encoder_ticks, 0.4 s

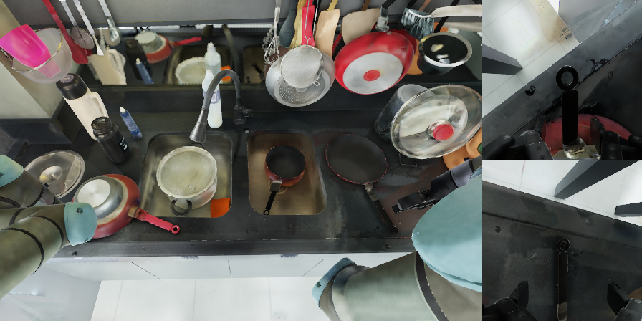R joints 36 -94 130 -116 -80 -67, 345 -471 254, 4 26 -96, -22 94 25, 88. L joints 95 -95 141 -136 -87 43, 312 484 209, -2 7 -100, 61 79 4, 54. Camera 73 3 922, 55 -1 -83, -2 -100 0
2456,984,3524,728,1139,1291,88,3130,966,3656,505,1062,2543,54

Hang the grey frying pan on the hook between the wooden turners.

2456,984,3524,728,1139,1291,88,3130,965,3658,503,1062,2543,13
